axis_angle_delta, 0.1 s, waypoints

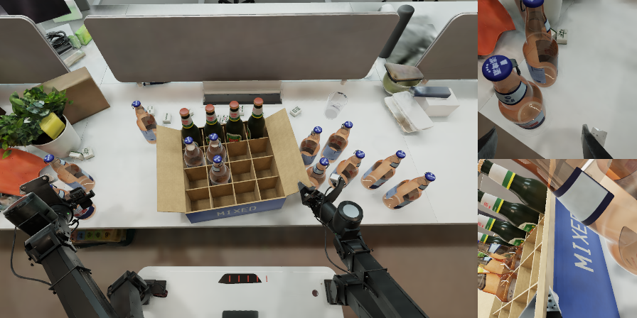R 306 -196 154, 84 49 -24, 9 -56 -82, 4. L 232 491 227, 65 41 -64, 54 -84 0, 61. Camera -8 2 896, 48 0 -87, 0 -100 0

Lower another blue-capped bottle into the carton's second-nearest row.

right position: 0.0 0.0 0.0; rotation: 0.29 0.88 -0.37 0.5; gripper: 0.0
left position: -0.6 2.3 0.1; rotation: -0.11 0.09 0.99 3.1; gripper: 6.2
